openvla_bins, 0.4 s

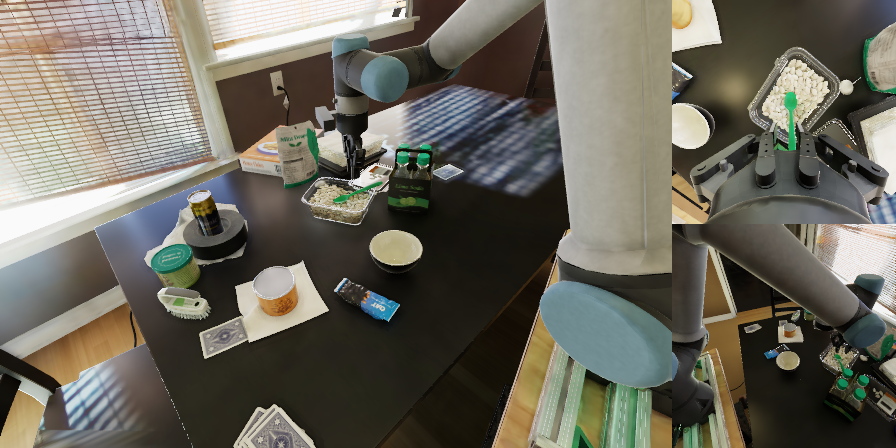R 45 -144 848, 6 78 63, -25 -60 76, 30. Camera 555, -7 -79 -62

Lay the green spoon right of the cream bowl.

128 128 127 128 127 128 91
